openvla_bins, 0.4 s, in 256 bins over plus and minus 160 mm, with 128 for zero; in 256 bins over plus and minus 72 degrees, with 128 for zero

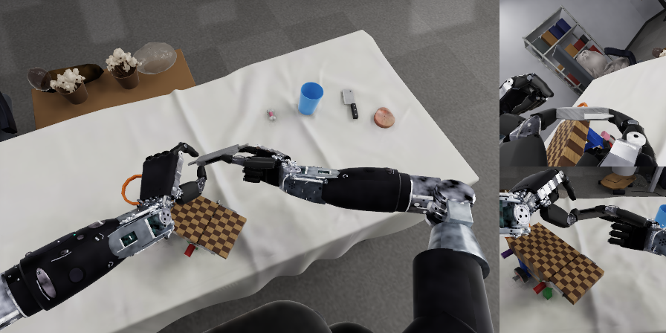R -45 -27 678, -98 -17 5, 10 -29 95, 54, tips 28 2 146, 17 77 143, 2 26 75, -14 30 76, -32 34 79. L -101 -11 635, 45 -38 81, -35 -91 -23, 19, tips -16 27 139, -5 70 135, 6 33 70, 22 35 69, 39 39 70. Camera 764, 1 -45 -89

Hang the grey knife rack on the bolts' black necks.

128 128 127 128 128 128 17 128 128 128 128 128 128 128 128 128 128 128 128 128 128 128 131 128 138 129 127 128 63 128 128 128 128 128 128 128 128 128 128 128 128 128 128 128
